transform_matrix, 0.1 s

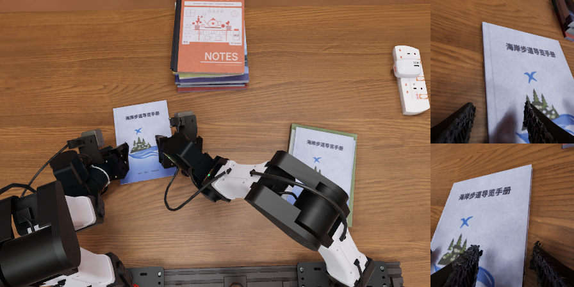R 346 148 23, 65 50 -58, 30 -86 -41, 43. L 322 275 22, 79 -23 -57, 2 -92 40, 43. Camera 32 35 897, 32 -1 -95, -3 -100 0
right matrix: 0.703 0.295 0.647 0.346 -0.097 -0.861 0.499 0.148 0.704 -0.414 -0.577 0.023; gripper: 0.043
left matrix: 0.616 0.016 0.788 0.322 0.323 -0.917 -0.234 0.275 0.718 0.399 -0.570 0.022; gripper: 0.043

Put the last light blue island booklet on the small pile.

right matrix: 0.714 0.282 0.641 0.344 -0.086 -0.873 0.481 0.143 0.695 -0.399 -0.599 0.017
left matrix: 0.639 0.033 0.768 0.318 0.335 -0.911 -0.239 0.274 0.693 0.410 -0.593 0.015
